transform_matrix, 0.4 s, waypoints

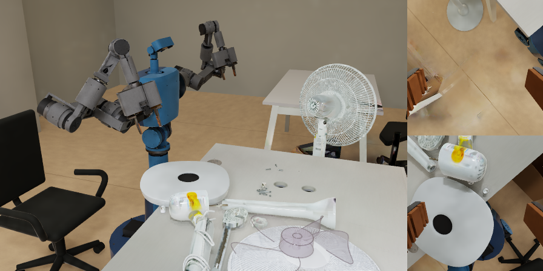R 220 -484 371, 30 4 -95, -66 -71 -24, 68. L 225 491 370, 30 -1 -95, -65 -74 -20, 68. Camera 863 -1675 826, -32 88 -34, 94 34 0
right matrix: 0.687 -0.660 0.303 0.220 -0.700 -0.713 0.035 -0.484 0.193 -0.236 -0.952 0.371; gripper: 0.068
left matrix: 0.700 -0.646 0.304 0.225 -0.676 -0.737 -0.010 0.491 0.230 -0.198 -0.953 0.370; gripper: 0.068

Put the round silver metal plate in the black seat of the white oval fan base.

right matrix: 0.688 -0.660 0.302 0.220 -0.700 -0.713 0.036 -0.484 0.191 -0.236 -0.953 0.371
left matrix: 0.421 -0.887 0.190 0.307 -0.878 -0.451 -0.159 0.391 0.227 -0.100 -0.969 0.300
